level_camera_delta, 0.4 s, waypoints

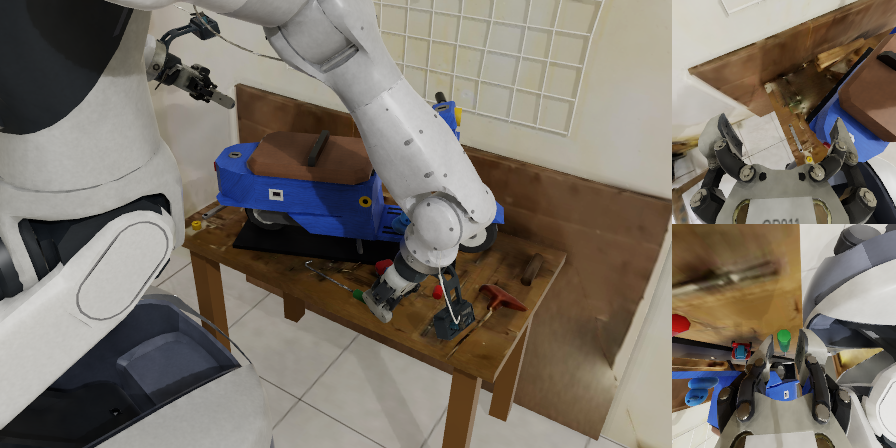R 75 668 770, -34 90 26, -69 -5 -72, 29. L -225 453 1152, 69 58 43, 53 0 -85, 126. Camera 684, 0 55 84, 100 0 0

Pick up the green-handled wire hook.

R499472500500500500474 L522489483497529498427
